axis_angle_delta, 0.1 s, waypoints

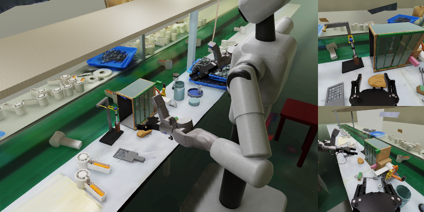R 326 -90 200, 50 81 -31, 85 -53 0, 43. L 396 275 102, 92 -19 -34, -20 -98 1, 67. Camera -187 1022 825, 46 -69 -56, -84 -55 -1

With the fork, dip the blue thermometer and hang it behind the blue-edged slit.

right position: 0.0 0.0 0.0; gripper: 4.4
left position: -4.5 -8.3 -2.7; rotation: -0.17 -0.33 -0.93 13.3; gripper: 6.8
